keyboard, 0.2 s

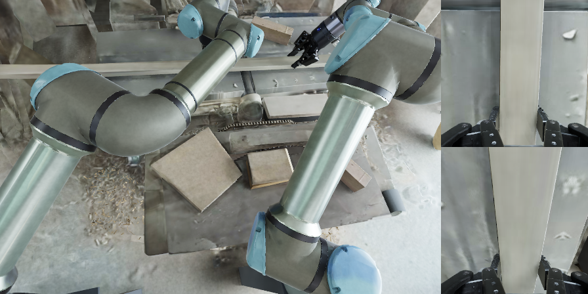R 363 756 758, -50 86 -7, 15 0 -99, 48. L 22 757 708, -6 100 0, 15 1 -99, 48. Camera 799, 9 90 43, 99 -10 0

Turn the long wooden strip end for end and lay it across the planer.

R> d1 f3 x40 L> d1 f4 x40
